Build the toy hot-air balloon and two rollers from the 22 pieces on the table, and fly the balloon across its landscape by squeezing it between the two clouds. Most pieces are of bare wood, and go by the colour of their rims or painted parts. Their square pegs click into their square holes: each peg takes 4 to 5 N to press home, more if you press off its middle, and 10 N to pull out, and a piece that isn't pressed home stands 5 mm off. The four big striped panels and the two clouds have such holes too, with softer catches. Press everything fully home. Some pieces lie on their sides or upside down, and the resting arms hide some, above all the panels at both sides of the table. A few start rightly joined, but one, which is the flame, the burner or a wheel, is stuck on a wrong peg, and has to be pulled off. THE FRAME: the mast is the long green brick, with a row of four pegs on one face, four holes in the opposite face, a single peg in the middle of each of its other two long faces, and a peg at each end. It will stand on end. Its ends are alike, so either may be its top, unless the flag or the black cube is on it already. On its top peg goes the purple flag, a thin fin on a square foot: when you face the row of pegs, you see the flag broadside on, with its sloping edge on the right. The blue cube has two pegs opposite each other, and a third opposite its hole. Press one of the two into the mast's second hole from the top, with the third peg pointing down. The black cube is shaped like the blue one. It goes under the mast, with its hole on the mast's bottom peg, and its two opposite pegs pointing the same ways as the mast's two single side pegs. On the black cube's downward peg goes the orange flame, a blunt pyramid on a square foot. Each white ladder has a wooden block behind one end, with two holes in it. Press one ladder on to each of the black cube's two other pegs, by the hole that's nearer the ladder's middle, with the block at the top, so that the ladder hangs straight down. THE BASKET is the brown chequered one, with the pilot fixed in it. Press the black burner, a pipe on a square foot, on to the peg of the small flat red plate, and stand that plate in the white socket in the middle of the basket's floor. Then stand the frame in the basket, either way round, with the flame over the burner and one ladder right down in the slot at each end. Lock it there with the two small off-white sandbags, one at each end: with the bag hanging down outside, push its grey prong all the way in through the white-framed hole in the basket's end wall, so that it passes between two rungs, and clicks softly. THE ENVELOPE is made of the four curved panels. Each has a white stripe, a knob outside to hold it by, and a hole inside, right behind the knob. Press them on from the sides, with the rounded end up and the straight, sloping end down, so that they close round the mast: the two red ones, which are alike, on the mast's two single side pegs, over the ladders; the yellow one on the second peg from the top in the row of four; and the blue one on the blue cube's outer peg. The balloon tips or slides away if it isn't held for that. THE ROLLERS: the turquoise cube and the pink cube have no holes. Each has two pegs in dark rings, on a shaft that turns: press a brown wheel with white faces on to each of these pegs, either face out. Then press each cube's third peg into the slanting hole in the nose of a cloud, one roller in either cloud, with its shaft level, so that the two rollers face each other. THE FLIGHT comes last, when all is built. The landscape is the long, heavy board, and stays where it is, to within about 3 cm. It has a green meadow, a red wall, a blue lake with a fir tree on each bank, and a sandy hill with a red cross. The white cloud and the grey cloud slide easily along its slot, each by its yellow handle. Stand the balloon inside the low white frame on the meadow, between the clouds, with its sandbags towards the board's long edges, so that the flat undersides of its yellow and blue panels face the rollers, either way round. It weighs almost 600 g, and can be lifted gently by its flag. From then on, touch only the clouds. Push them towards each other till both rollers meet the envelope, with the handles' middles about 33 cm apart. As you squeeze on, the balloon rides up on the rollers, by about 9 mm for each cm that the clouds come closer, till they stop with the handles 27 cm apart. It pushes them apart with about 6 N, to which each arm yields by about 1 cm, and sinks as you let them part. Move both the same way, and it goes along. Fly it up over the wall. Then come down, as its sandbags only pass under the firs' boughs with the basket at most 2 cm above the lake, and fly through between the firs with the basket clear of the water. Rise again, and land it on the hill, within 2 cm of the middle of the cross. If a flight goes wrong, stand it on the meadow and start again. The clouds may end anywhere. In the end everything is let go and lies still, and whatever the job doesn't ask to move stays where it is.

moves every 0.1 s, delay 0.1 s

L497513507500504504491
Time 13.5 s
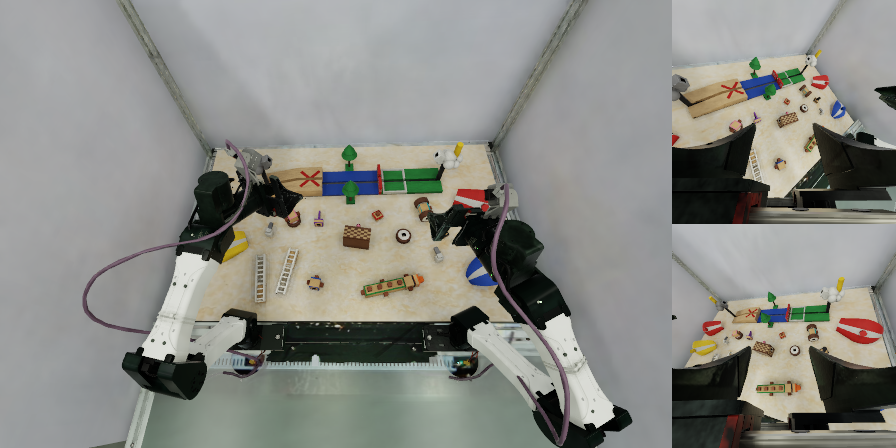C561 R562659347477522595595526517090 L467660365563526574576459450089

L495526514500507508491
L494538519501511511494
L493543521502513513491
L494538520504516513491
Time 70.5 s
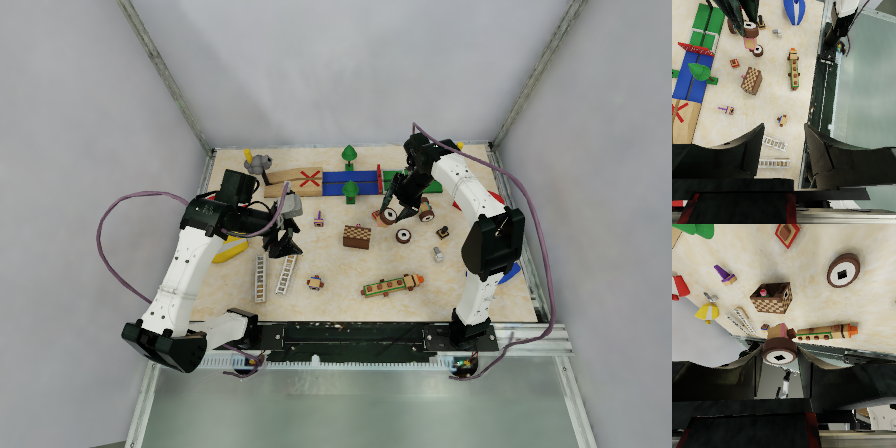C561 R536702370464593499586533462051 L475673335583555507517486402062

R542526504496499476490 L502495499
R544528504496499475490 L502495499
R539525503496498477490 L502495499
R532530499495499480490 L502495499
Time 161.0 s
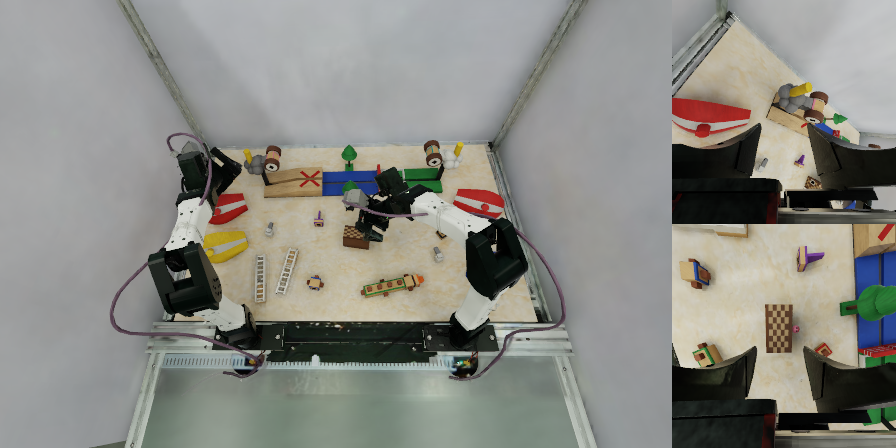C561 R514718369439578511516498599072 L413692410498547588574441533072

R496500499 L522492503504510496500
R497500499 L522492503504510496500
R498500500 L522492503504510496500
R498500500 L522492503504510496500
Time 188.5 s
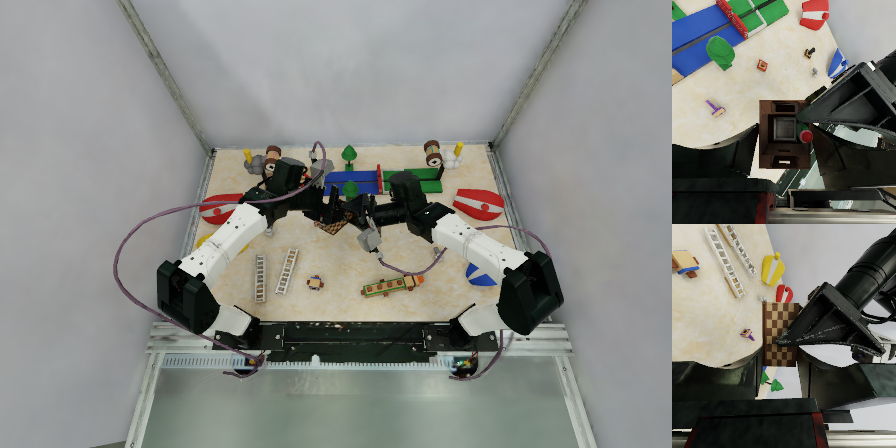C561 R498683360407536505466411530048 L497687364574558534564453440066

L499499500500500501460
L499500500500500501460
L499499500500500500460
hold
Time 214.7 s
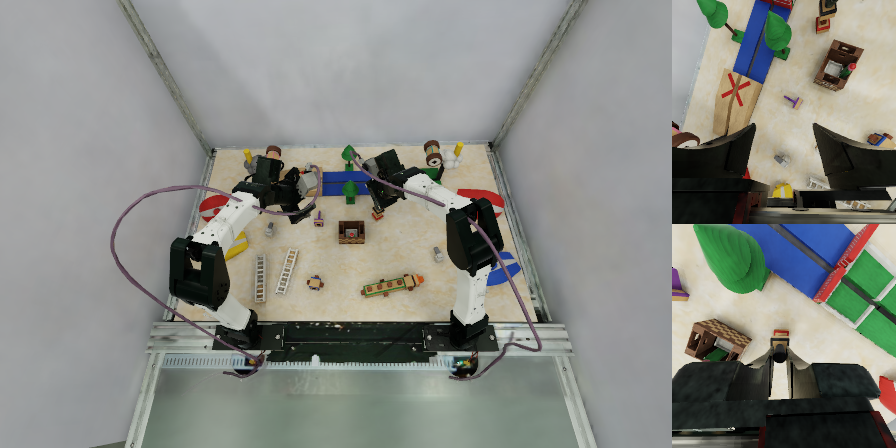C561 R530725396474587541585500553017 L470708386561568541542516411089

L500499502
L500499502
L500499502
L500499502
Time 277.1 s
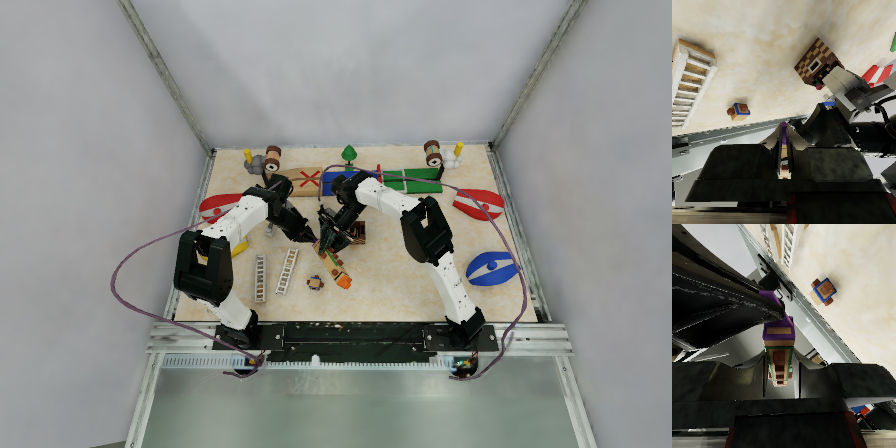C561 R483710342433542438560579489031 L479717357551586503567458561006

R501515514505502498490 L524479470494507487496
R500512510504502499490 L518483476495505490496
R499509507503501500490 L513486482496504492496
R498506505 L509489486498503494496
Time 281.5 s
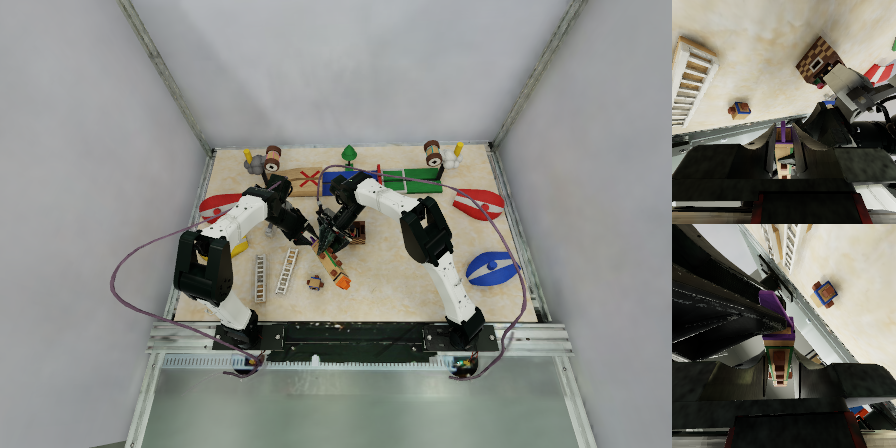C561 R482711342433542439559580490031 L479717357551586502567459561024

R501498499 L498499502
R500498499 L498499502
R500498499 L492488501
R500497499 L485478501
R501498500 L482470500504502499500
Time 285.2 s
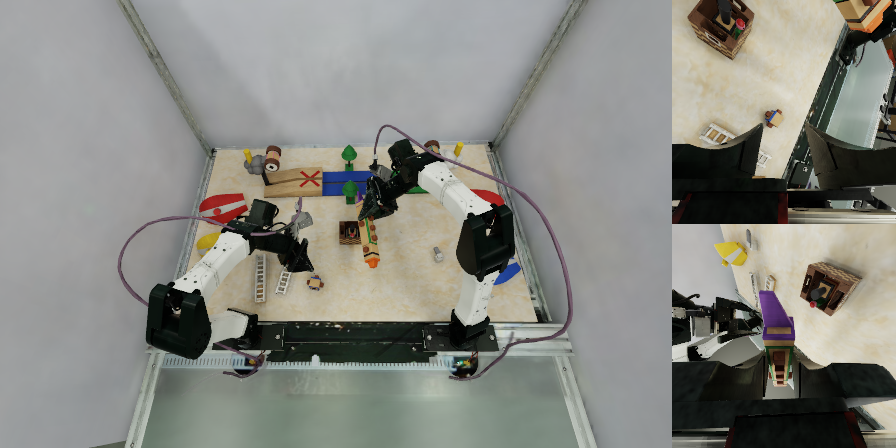C561 R514700367427568492567573511031 L476713336580559502536453420066

R502506503502500496490 L510509490523524491500
R502506503502500496490 L509509489523524491500
R502506503502500496490 L509509490523523490500
R502505503502500497490 L509509491522523490500
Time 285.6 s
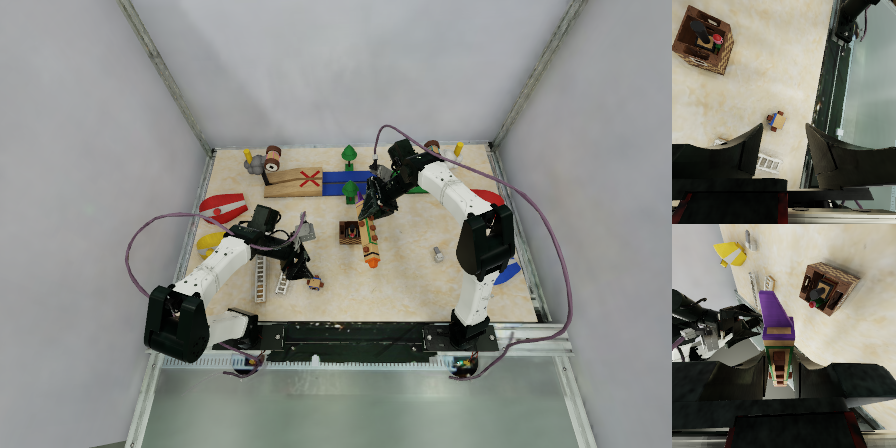C561 R514700367428569492568572511031 L477715333583556495516468407066

R501504502 L508512492522523490500
R500503501 L508513493522524490500
R499502501 L507517494520523491500
L506521495518522492500
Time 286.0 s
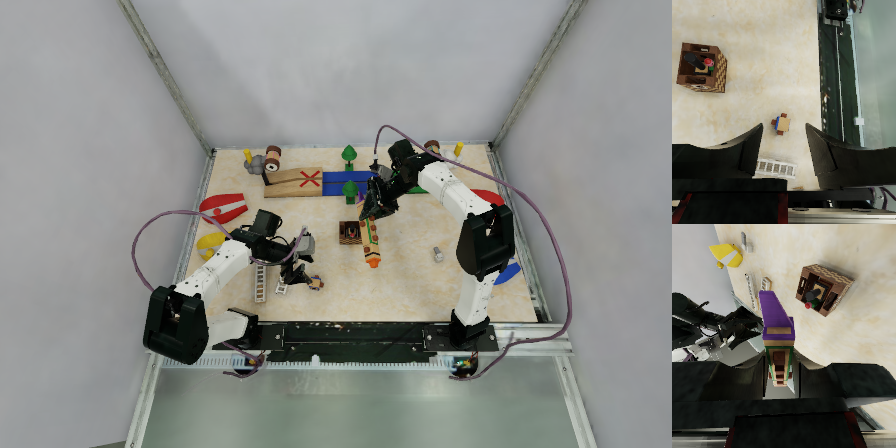C561 R515701368429570493569571512031 L477717331585552490496488401066

L505524495511516493500
L504523495506510494500
L505519496503506495500
L505515498502504495500
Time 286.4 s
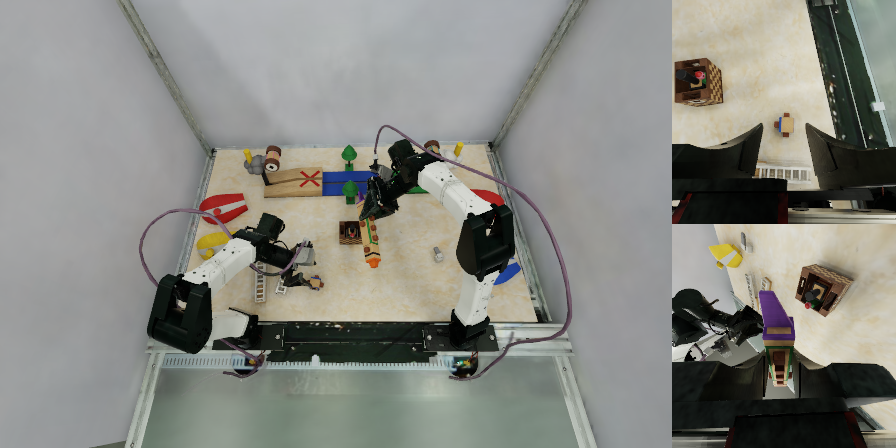C561 R515701368429570493570571512031 L477723330584552484484496401066

L506514499501503495500
L505515498500502495500
L505516496499502495500
L504513496499502495500
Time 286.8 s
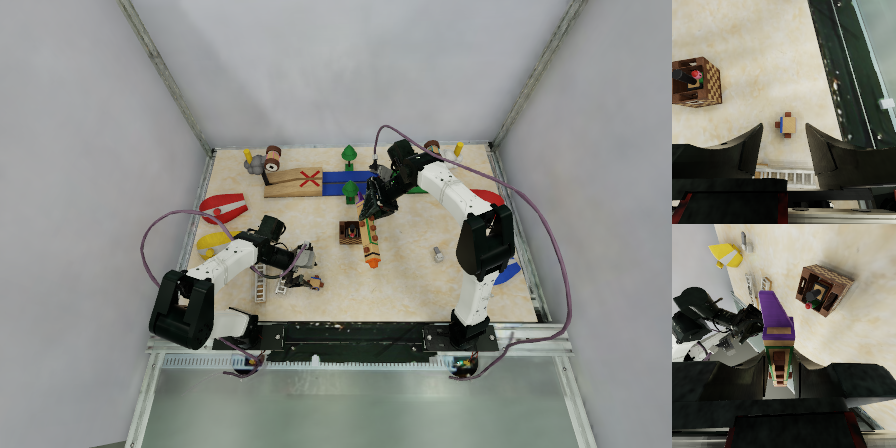C561 R515701368429570493569571513031 L477726331584552484483498401066

L505510497499502496500
L505507497499502496500
L505506496499502496500
L504506496498501496500
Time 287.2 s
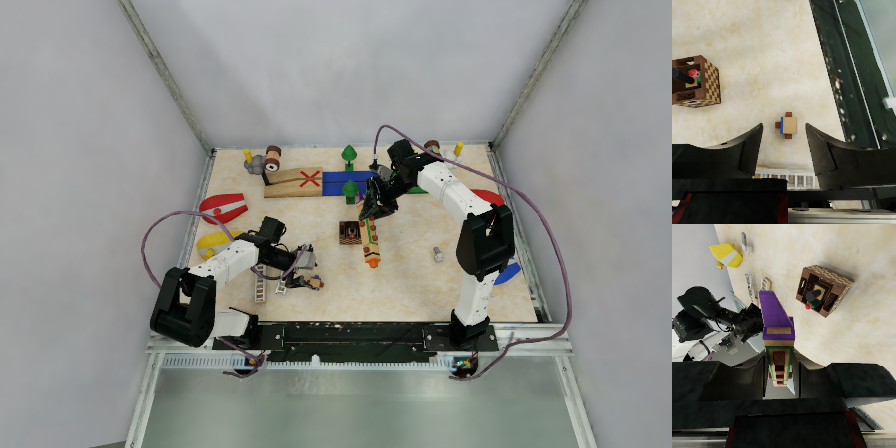C561 R515701368429570493569571513031 L478727331584552485483499402066

L503506495498502496500
L503506495498502496500
L503506494498502496500
L504506494497502496500
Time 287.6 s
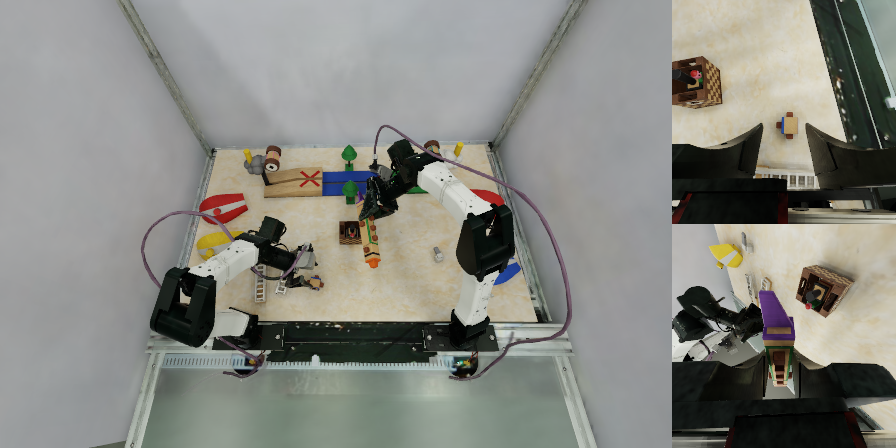C561 R515701368429570493569571513031 L478727331584552485482500402066

L504506494497501496500
L504506494497501496500
L504506494497501496500
L503506494497501496500
L503506494497501496500
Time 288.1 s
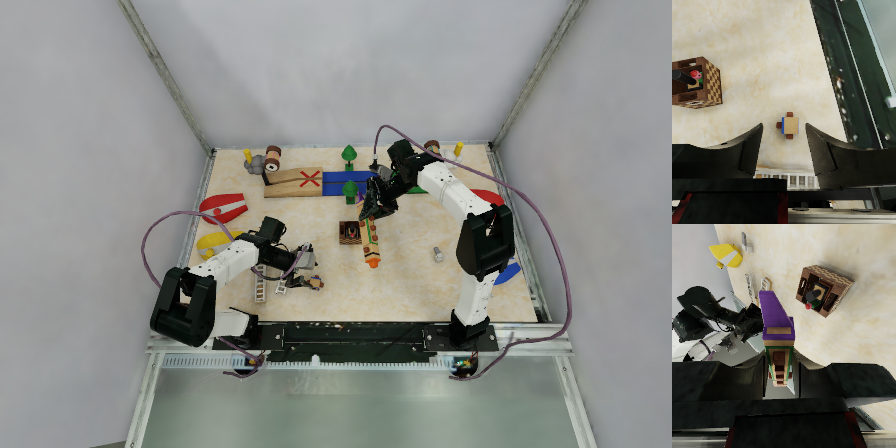C561 R515701368429570493569571513031 L478727331585551485482500402066

L503505495497501497500
L503503496498501497500
L503503497498501498500
L502503497498501498500
L502504497498501498500
L502504497498501498500
L502503497498501498500
L502503497498501498500
L502503497498501498500
L502503497498501498500
L502503497498501498500
L502503497498501498500
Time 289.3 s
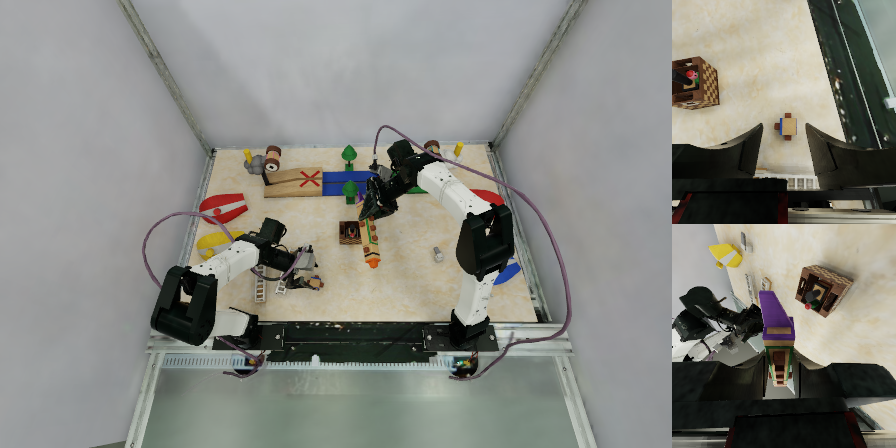C561 R514701368429570493569571512031 L478728330585550484482498402066

L502502498
L502501498
hold
hold
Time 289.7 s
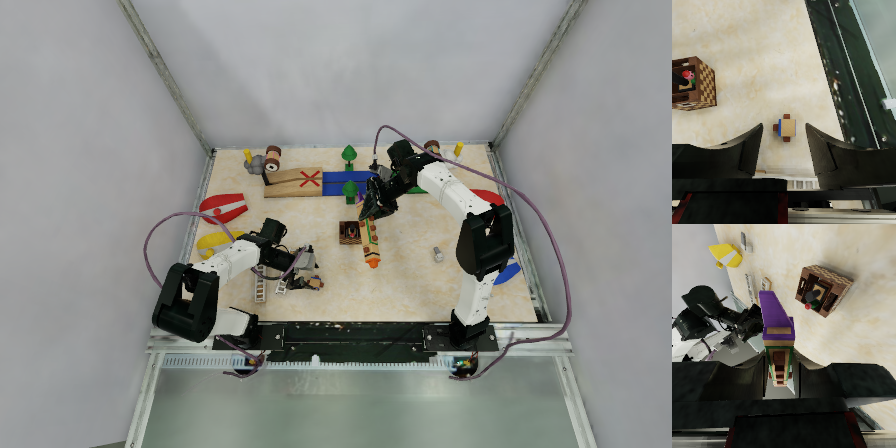C561 R514701368429570493569571512031 L478728330585549482481497402066

hold
L500510500
L501517500
L501521500
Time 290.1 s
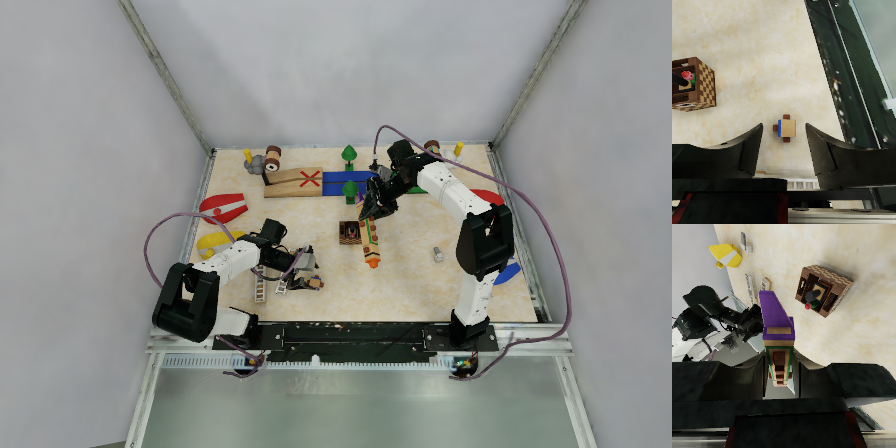C561 R514701368429570493569571512031 L478730329585549482481496402066

L501515502
L502510505
L502508505503500499500
L501510503
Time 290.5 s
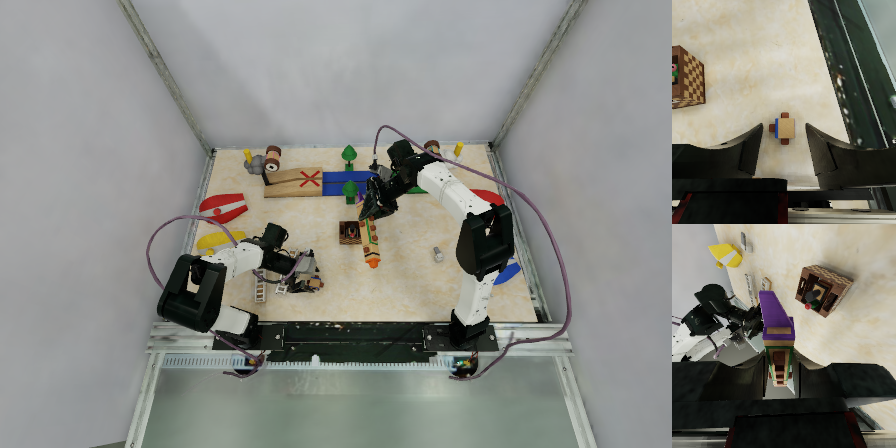C561 R514701368429570493569571512031 L479735330585549482481497402066

L501510502
L501507502
L501507503
L501507502
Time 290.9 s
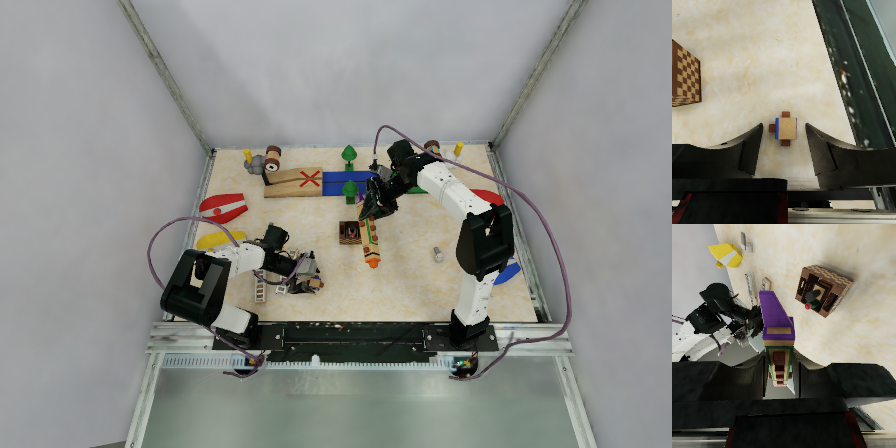C561 R514701368429570493569571512031 L479737330585549482481497402066

L501508501
L500505501
L501502502
L501501502
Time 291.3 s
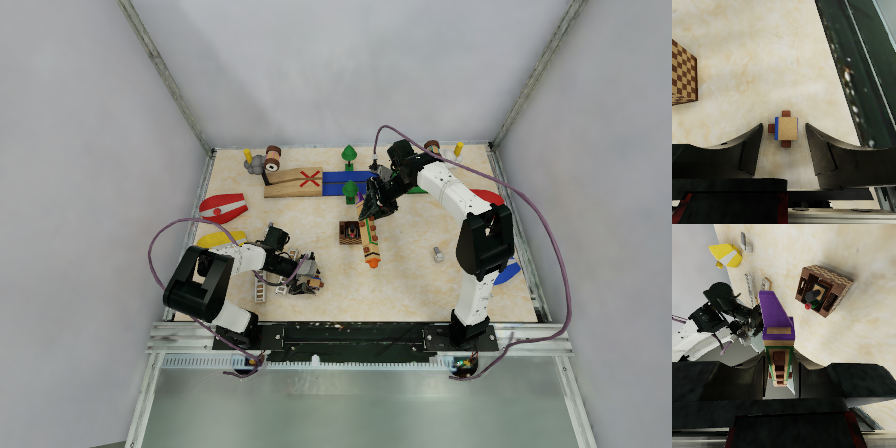C561 R514701368429570493569571512031 L479739330586549482481497402066

hold
hold
hold
L500500500500500500460
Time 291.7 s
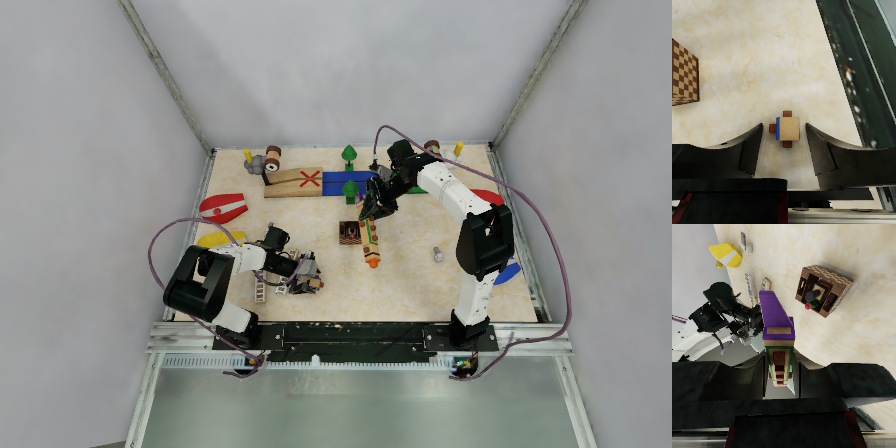C561 R514701368429570493569571512031 L479739330586549483481498402066

L500500500500500500460
L500500500499500500460
L500500500500500500460
L500500500500500500460
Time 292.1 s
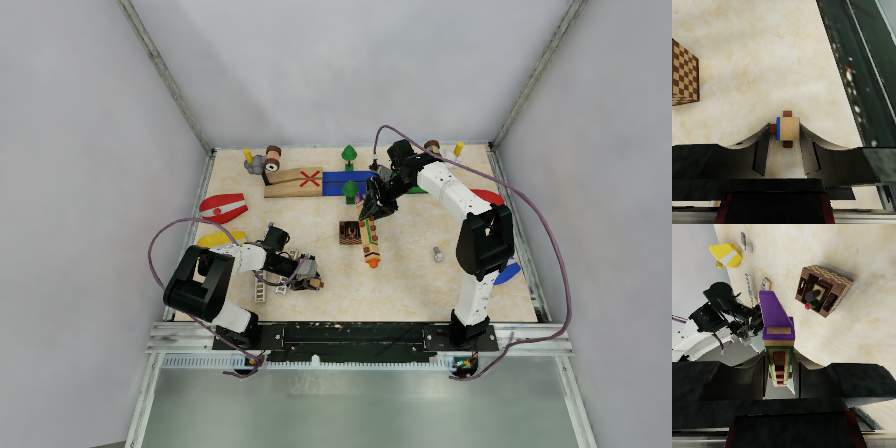C561 R514701368429570493569571512031 L479739330586548482481498402043

L500500500500500500460
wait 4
R500497496507497501490 L500488500
R500494492514493503490 L500476500
R501491488521491504490 L500465500
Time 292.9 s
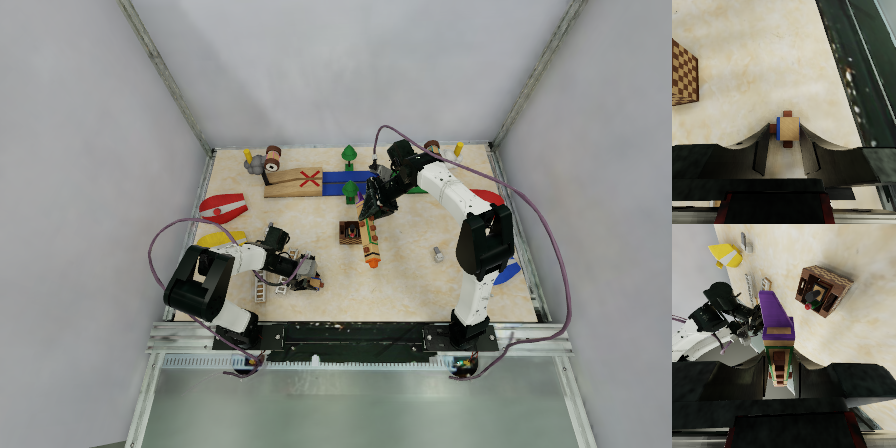C561 R514702368429570494569571516031 L478739329585549482481496402043

R503486484525490505490 L501456503
R504481487527490505490 L503451504497499500490
R503480492527491506490 L503450500490498501490
R502486496524492505490 L502454498487497502490
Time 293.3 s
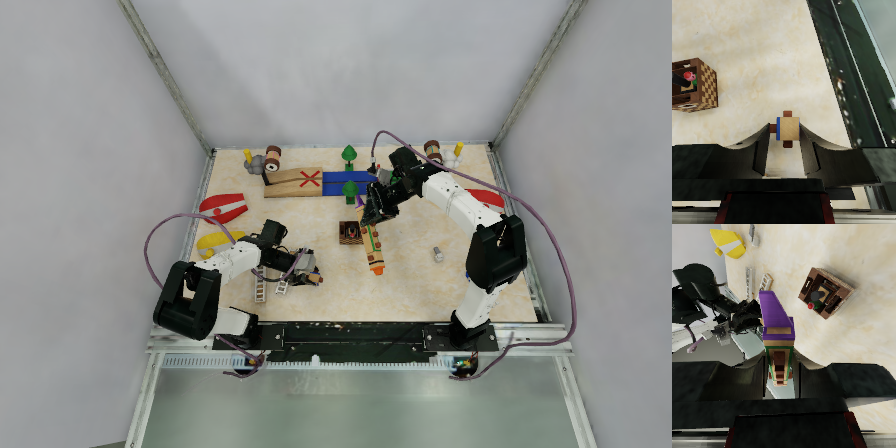C561 R515698363427568501564568537031 L479726331586548483481498402043

R502491495521493504490 L505453497484495502490
R502493494521493503490 L507451496482495502490
R502491494520493504490 L509450498482494502490
R502488494522493504490 L511447500482494502490
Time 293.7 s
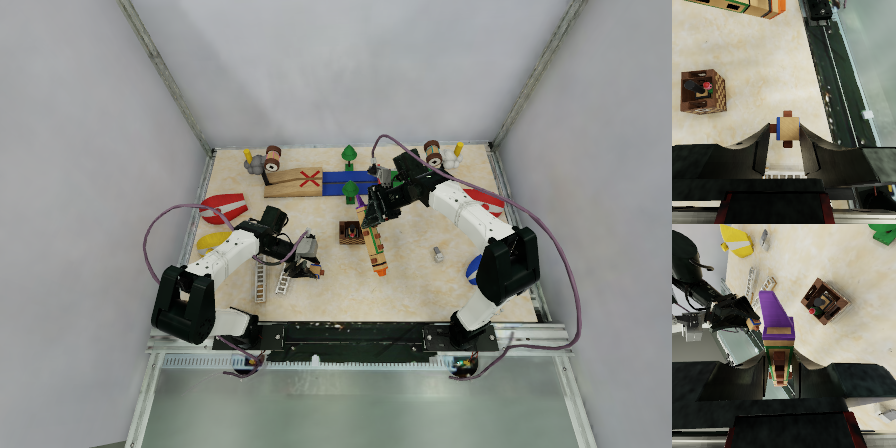C561 R515697361425566507559562551031 L482713333586547480485487402043

R502487495522493505490 L511449500481493502490
R502488494522493505490 L510452499480494502490
R502489494522493504490 L510453500479493502490
R502489494522492504490 L510453500479493503490
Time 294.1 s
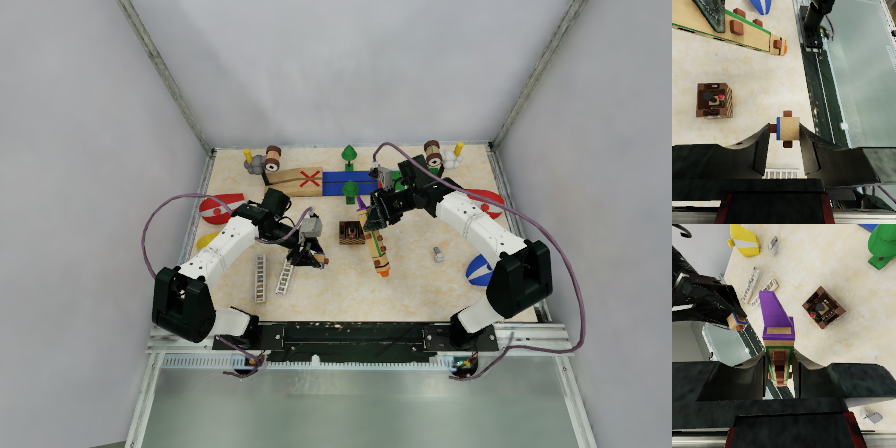C561 R516694359422562512553554565031 L486699335587545478490474404043

R501489495521492504490 L510453499480493503490
R501489495522493505490 L512451499480494502490
R501489495522493505490 L512451499479494502490
R501490494522493505490 L512453499480494502490
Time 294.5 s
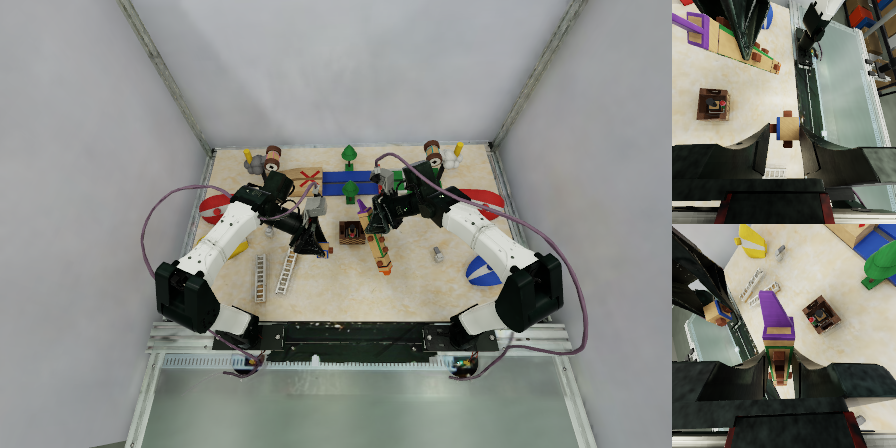C561 R516693356420558517547543577031 L490686337587543476495460409043

R501487494524491506490 L522463498481494502490
R500486493527490506490 L532472495483494502490
R500485491528489507490 L538482495488496502490
R499483490530488508490 L540487502493496501490
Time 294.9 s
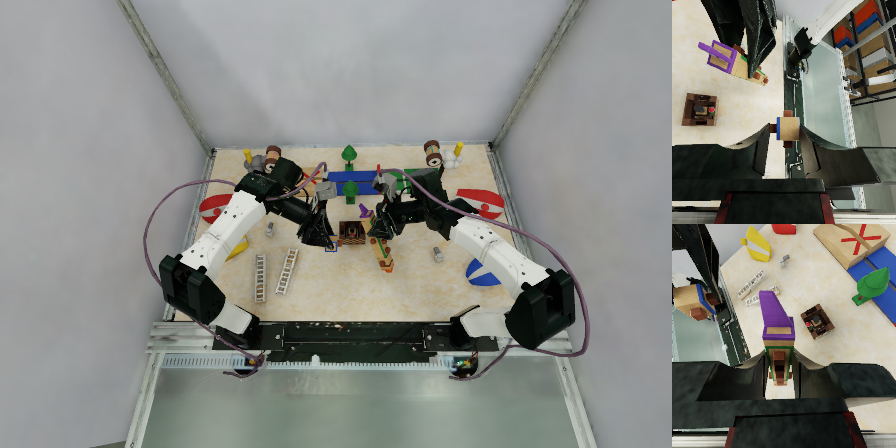C561 R517690354417552521540528587031 L498678334586541471498444417043

R499481490530487508490 L528489510499495500490
R499482490531487508490 L516490513502494500490
R498482489531487508490 L506491514504494500490
R498483489531487508490 L503492512504495501490
